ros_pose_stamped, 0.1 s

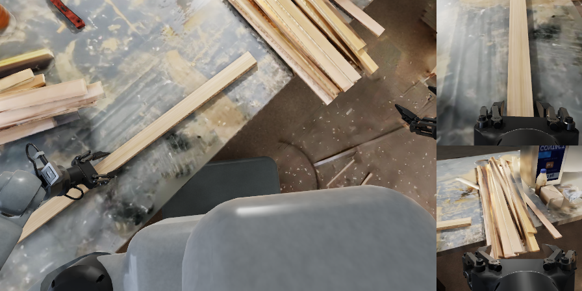R 292 -451 249, 75 30 -59, 37 -93 -1, 89. L 250 305 15, 30 -49 -82, -85 -52 0, 58. Camera 119 12 973, 15 -2 -99, -11 -99 0
right_pose: {position: {x: 0.2917, y: -0.4507, z: 0.2491}, orientation: {x: -0.876, y: -0.165, z: -0.444, w: 0.089}}
right_gripper: {position: 0.0894}
left_pose: {position: {x: 0.2501, y: 0.3053, z: 0.0148}, orientation: {x: 0.833, y: -0.466, z: 0.262, w: 0.146}}
left_gripper: {position: 0.0580}

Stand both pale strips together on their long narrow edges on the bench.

left_pose: {position: {x: 0.2510, y: 0.3056, z: 0.0108}, orientation: {x: 0.833, y: -0.466, z: 0.262, w: 0.147}}
left_gripper: {position: 0.0584}
